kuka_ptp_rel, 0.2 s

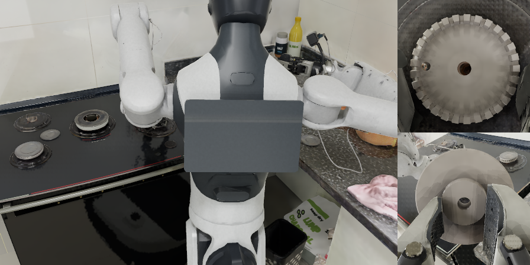R joints -160 -22 167 -132 11 -44 10, 312 -199 314, 42 91 7, 90 -40 -19, 28. L joints 138 80 -86 -121 -58 1 44, 445 242 4, 69 -22 -69, -34 -94 -4, 69. Camera -937 144 856, 83 -4 -55, -5 -100 0

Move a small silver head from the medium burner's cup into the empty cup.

R: GRIP(0.0)
L: PTP_REL {A1 0.09, A2 0.01, A3 0.01, A4 0.02, A5 0.04, A6 0.06, A7 0.10}
L: GRIP(34.1)
